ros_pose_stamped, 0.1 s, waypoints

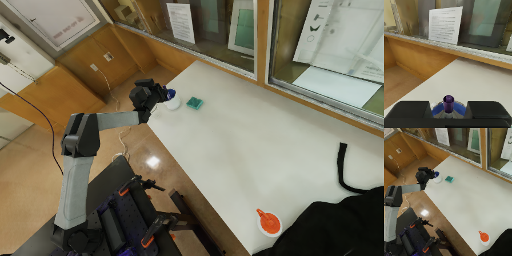R 589 365 110, 84 52 -18, 53 -85 0, 13. Camera 409 -328 617, 17 60 -79, 70 -64 -33
pose: {position: {x: 0.5892, y: 0.3646, z: 0.1103}, orientation: {x: -0.739, y: -0.208, z: -0.616, w: 0.177}}
gripper: {position: 0.0132}

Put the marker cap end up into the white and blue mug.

pose: {position: {x: 0.5894, y: 0.3592, z: 0.1076}, orientation: {x: -0.740, y: -0.201, z: -0.619, w: 0.168}}
gripper: {position: 0.0001}
